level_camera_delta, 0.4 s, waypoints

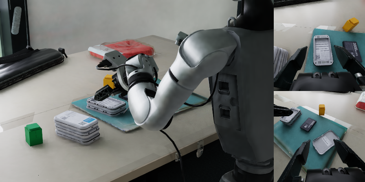R 108 480 1347, -77 61 18, 24 2 97, 63. L -78 493 1231, -62 59 52, 64 0 77, 73. Camera 550, 0 37 93, 100 0 0

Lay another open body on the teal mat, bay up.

R500500500500500500501 L498521509501499502501
